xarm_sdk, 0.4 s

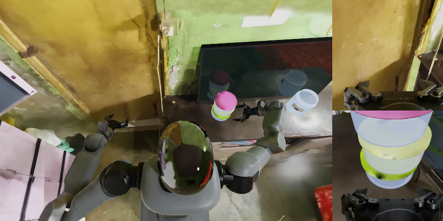R 512 -446 49, 26 67 -70, 94 -35 1, 102. L 422 327 234, 78 -24 -58, -29 -96 0, 102. Camera -121 40 1343, 46 1 -89, -2 -100 -2
right.set_servo_cartesian([511.9, -446.0, 48.8, 179.0, -45.8, 70.1])
right.set_gripper_position(850)
left.set_servo_cartesian([422.3, 327.2, 233.8, 179.8, -54.8, -16.8])
left.set_gripper_position(850)

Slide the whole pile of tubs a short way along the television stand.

right.set_servo_cartesian([522.6, -405.9, 23.5, 179.7, -45.8, 69.9])
left.set_servo_cartesian([432.8, 218.3, 205.9, 179.8, -53.3, -31.3])
